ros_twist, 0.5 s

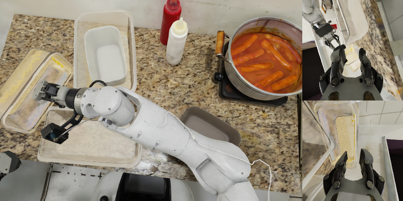R 372 328 153, 10 94 -33, 12 31 94, 37. L 174 379 110, 66 -65 -38, -25 29 -92, 37. Camera 239 -9 771, 24 3 -97, 13 -99 0

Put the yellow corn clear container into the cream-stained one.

right_twist: {linear: {x: 0.007, y: 0.025, z: -0.006}, angular: {x: 0.01, y: -0.01, z: -0.01}}
right_gripper: {position: 0.037}
left_twist: {linear: {x: 0.000, y: 0.000, z: 0.000}, angular: {x: 0.00, y: 0.00, z: 0.00}}
left_gripper: {position: 0.038}
